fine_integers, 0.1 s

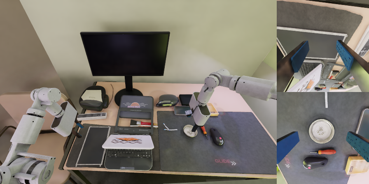R 499 -335 110, 1 0 -100, 100 -6 1, 93. L 481 328 90, 2 -26 -97, 100 5 0, 54. Base. Camera 59 -1 788, 73 -3 -68, -4 -100 0
49912,-33462,11023,22891,21454,148,9256,48064,32779,9045,20207,21331,-2601,5417,0,0,0

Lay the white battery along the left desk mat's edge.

49925,-33459,11026,22876,21458,168,9324,48082,32776,9046,20203,21329,-2596,5388,991,-68,0
